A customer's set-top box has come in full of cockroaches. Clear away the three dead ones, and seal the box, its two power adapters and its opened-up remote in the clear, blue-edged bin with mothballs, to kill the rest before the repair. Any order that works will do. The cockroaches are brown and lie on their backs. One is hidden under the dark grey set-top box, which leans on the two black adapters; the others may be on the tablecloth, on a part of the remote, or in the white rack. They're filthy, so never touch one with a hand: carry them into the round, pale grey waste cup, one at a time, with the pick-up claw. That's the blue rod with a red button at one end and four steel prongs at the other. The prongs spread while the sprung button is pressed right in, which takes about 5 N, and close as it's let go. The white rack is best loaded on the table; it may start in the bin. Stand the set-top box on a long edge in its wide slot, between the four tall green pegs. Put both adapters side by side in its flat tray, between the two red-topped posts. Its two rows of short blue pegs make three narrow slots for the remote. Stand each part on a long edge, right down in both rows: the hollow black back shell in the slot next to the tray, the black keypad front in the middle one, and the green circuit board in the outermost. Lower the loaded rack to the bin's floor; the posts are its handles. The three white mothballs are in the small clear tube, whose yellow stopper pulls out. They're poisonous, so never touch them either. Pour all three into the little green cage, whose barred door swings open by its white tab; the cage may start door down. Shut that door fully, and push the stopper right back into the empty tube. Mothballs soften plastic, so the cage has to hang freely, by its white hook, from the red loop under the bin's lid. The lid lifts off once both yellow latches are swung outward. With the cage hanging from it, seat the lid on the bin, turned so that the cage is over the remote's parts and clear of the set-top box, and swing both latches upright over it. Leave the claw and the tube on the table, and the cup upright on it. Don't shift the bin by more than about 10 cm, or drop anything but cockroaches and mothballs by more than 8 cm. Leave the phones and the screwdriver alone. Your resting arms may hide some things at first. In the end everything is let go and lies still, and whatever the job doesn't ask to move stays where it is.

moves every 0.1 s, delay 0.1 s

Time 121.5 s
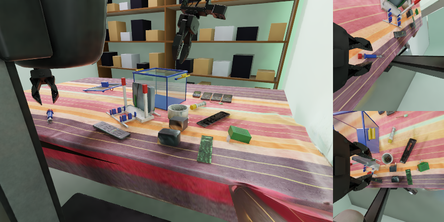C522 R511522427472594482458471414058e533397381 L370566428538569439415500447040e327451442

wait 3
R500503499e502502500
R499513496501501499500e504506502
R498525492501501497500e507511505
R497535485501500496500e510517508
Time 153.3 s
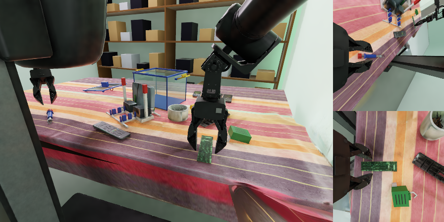C522 R531581361500600500596500473054e542462303 L369566428538569439415500447027e326451441

R500502500
R500503500
R500502500500500500460
R500500500500500500460
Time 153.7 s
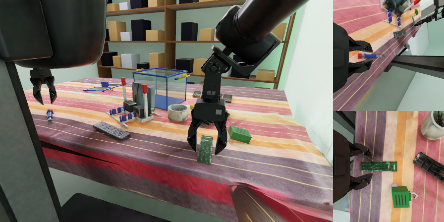C522 R531582361500600500596500473051e542462304 L369566428538569439415500447027e326451441

R501500499500500500460
R500500498500500500461
R500499499500500500461
R500499499500500500461
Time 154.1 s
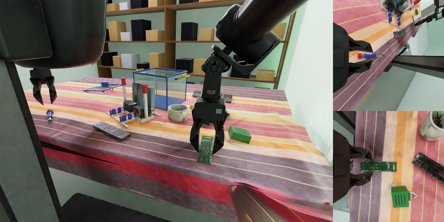C522 R531582361500600501596500473039e542462304 L369566428538569439415500447027e326451441

R500497499
R499494499
R499493499
R499493500
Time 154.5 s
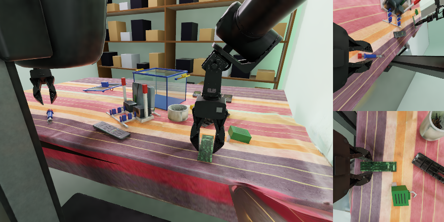C522 R531580361500600501596500473039e542461303 L369566428538569439415500447027e326451441

R500494500
R500495500
R499495499
R499495499
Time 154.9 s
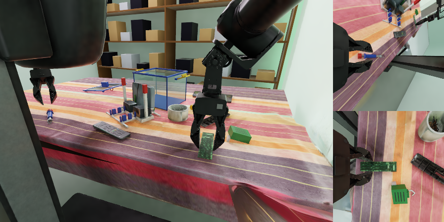C522 R531578361500600501596500473039e541461302 L369566428538569439415500447027e326451441

R499495499
R500495499
R499495499
R500495500
